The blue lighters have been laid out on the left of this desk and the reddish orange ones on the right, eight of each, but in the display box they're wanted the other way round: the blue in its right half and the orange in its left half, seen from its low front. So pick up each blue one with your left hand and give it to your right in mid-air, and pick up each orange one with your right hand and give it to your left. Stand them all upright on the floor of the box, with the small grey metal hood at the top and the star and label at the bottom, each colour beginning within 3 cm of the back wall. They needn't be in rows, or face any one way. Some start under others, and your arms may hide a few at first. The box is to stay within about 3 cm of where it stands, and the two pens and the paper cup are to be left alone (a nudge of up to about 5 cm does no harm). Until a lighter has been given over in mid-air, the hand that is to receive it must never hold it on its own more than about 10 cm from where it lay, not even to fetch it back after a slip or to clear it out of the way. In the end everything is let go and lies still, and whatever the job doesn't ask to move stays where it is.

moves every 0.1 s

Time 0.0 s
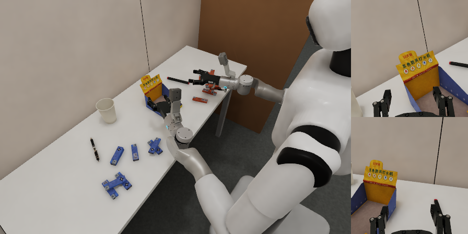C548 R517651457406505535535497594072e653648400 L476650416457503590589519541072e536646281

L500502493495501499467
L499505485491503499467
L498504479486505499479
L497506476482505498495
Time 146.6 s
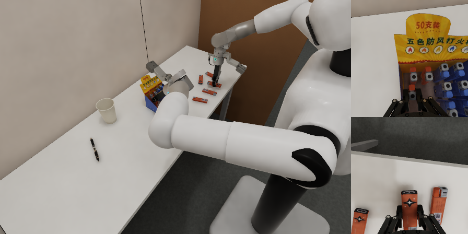C548 R555679475501600500457500410025e618573455 L470668433449575543565500576016e495595326

R486471490501499506490 L501500500500500500505
R482474485502498508490 L500500499
R479477481502498510490 L500493498
R477478479502497512490 L501485498
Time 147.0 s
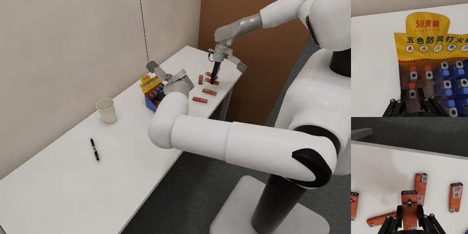C548 R549671469490599503459498409025e623568455 L470667432449575543565500576019e495594325

R478481479502497513490 L502476499500501499511
R477481478503497513490 L502473500500502499511
R477482478503497513490 L503472499501506496507
R477481477503496513490 L507473498502510493500
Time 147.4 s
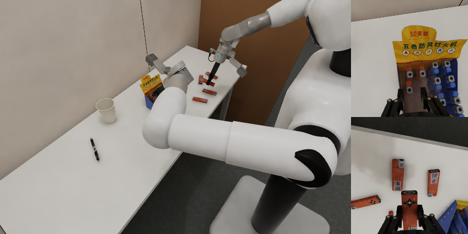C548 R541665460473596506463495407025e629566456 L473658432456577546570497571029e492589321

R478481478503497512490 L507472496503513491500e489492472
R477481478502497512490 L509473497503515490500e491494472
R477481478502497513490 L509475496504515489500
R478481478503497513490e510506501 L511475496503515489500
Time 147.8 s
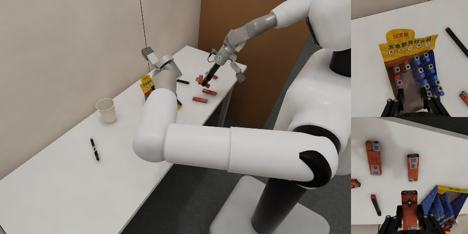C548 R533659452457590508468493405025e632566456 L478648430481580557583482553029e489586311

R479480478503497513490 L510475495503515489500
R479481477502497512490 L510475496503515489500
R480481478502497512490 L509477494503515489500
R479481478502497512490 L510476495503515489500
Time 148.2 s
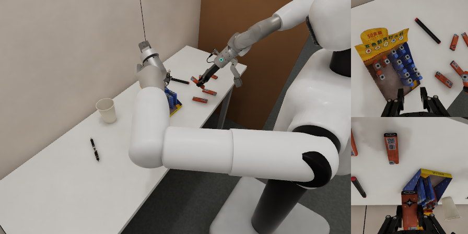C548 R525653443442581509473492404025e634568456 L484639428509579561588465531029e487583306

R480481478502497512490 L511478494503514489500
R480480478503497513490 L512478495503514489500
R480480477503497512490 L514481494502515489500
R482482479502497510490 L514483495502514491500
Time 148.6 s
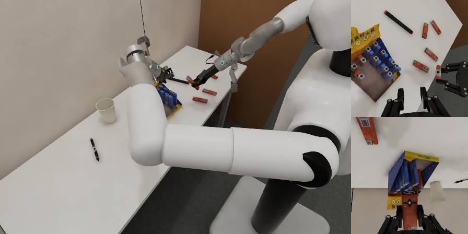C548 R517646434429570510479492403025e633569457 L491632425535573559586450510029e488581307

R487486486501498507490e498507501 L509489498502508494500
R490489490501499505490e497506501 L507492498501506495500e501485506
R490488490501499505490 L509493496501507495500e502482507
R489488490501499504490 L505494496500506497500
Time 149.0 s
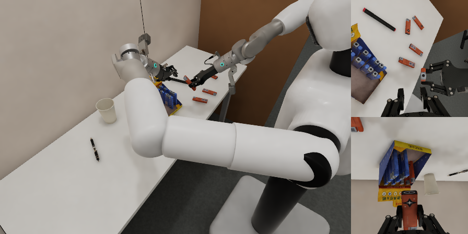C548 R514643430425565509481492402025e631571457 L495628424548568556582443499029e488577310

R491489492500499504490 L505496497500505497500
R492491494500499503490 L505496499500504498500
R493492495 L504496499500503498500
R493491495500500502490 L505495498501503498500e502487503
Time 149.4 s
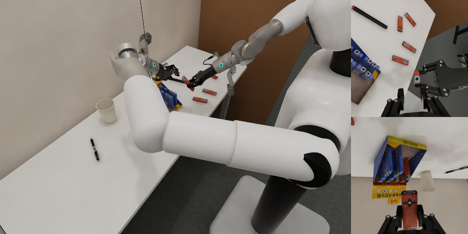C548 R512641427423564508482492402025e629571457 L498626423554565554579440494029e488575312

R493491496500500503490 L505496498500503499500e502485502
R493491495 L504497497499502500500
R495493496 L504497499
R496493498 L502499499
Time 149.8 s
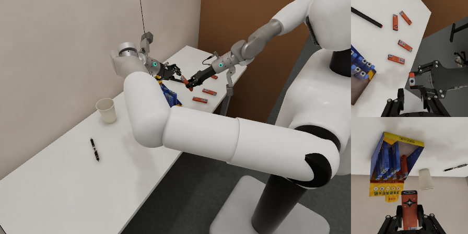C548 R511640426423563508483492402025e628570457 L499625422556565552579439492029e489572312

R497494500 Le501495501
R497494500 Le501495502
R497495500
R497495500
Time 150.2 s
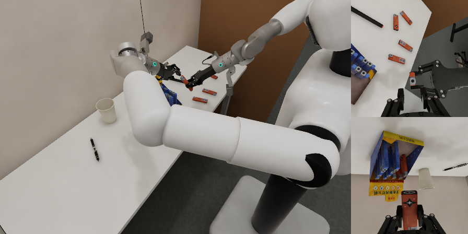C548 R510640426422562508483491402025e628570456 L499625422555565552579439492029e489571312

R498496501
R499497501
hold
hold
